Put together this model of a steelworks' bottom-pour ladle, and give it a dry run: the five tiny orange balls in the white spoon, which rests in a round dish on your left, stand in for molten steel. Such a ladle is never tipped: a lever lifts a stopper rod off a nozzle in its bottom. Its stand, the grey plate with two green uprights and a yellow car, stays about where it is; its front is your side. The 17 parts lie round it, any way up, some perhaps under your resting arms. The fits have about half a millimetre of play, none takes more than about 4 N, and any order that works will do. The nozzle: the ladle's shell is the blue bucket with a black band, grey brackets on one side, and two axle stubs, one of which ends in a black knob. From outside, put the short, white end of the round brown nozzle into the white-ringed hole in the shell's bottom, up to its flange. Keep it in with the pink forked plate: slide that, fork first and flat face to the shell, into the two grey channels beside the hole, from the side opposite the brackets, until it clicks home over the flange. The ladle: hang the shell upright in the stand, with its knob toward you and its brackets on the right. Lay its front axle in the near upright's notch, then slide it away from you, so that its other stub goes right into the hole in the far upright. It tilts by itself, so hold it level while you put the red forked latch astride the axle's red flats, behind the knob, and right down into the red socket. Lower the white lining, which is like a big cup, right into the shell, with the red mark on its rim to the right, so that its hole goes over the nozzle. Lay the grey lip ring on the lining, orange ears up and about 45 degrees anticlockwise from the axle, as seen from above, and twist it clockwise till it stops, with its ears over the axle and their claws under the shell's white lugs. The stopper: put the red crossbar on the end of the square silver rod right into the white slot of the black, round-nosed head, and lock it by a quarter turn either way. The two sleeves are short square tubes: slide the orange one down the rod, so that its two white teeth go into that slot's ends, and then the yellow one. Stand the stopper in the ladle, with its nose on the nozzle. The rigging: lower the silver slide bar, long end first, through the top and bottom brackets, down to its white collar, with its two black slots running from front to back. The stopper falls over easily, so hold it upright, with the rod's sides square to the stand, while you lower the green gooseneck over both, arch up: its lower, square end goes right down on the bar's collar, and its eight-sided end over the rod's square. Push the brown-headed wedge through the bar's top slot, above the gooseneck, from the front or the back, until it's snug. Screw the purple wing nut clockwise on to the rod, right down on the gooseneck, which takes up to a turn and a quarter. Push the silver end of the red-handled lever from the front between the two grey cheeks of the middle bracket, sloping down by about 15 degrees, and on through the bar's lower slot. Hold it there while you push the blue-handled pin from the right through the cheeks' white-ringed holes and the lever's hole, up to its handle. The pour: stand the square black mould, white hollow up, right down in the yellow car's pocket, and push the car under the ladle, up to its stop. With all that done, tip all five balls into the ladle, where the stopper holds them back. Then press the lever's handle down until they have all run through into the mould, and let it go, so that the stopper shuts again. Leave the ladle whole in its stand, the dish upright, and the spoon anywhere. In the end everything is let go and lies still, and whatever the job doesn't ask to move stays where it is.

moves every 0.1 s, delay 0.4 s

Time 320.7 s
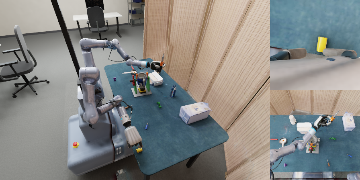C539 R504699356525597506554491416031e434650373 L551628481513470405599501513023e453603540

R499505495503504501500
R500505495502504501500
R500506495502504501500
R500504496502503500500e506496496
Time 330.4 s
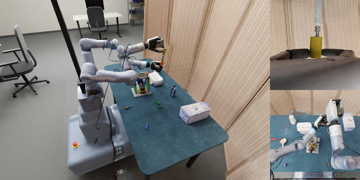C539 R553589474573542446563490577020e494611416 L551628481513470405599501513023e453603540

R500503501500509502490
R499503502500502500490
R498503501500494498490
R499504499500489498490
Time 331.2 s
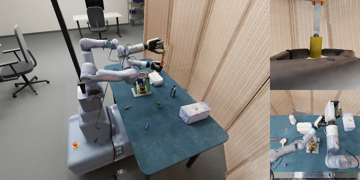C539 R552593474570543443566491575020e493612419 L551628481513470405599501513023e453603540

R501502501500506501490
R499502502500511502490
R498502501499514503490
R498502501499511502490
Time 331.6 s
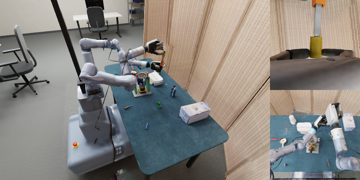C539 R553594474579541454555489583020e493614407 L551628481513470405599501513023e453603540

R499502500500508501490
R500503499500499500490
R500502499500490498490
R501503499500488498490
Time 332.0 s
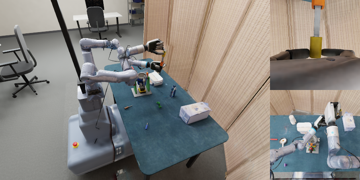C539 R552594475570542443566491574020e494612417 L551628481513470405599501513023e453603540

R501502500500490498490e499502468
R500503501500499500490e501496493
R500503500499506501490
R500503501500505501490
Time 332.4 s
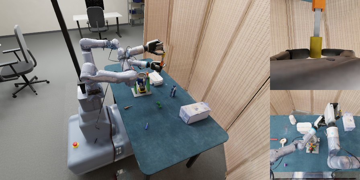C539 R552595475573542446563490577020e494613416 L551628481513470405599501513023e453603540

hold
hold
hold
R500503501
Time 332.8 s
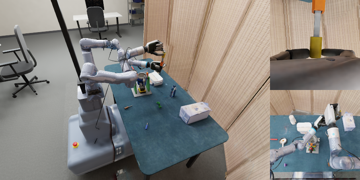C539 R552596475574542447562490578019e494613413 L551628481513470405599501513023e453603540

R500506501
R500505501
R500506501
R500507501
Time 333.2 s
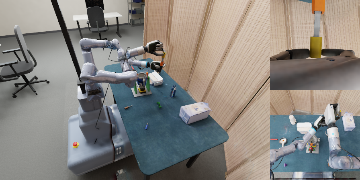C539 R552596475573542446563490577019e494613414 L551628481513470405599501513023e453603540

R500506501
R500505501
R500506501
R500506501
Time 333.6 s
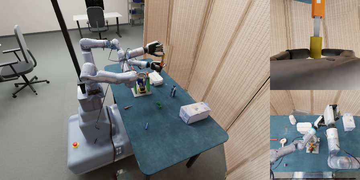C539 R552598475573542446563490577019e493614414 L551628481513470405599501513023e453603540

R500506501
R500507501
R500506501
R500506501
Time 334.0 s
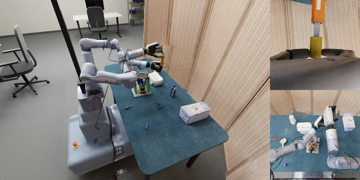C539 R552601476573542446563490577019e493616414 L551628481513470405599501513023e453603540

R500507501
R500506501
R500507501
R501509501
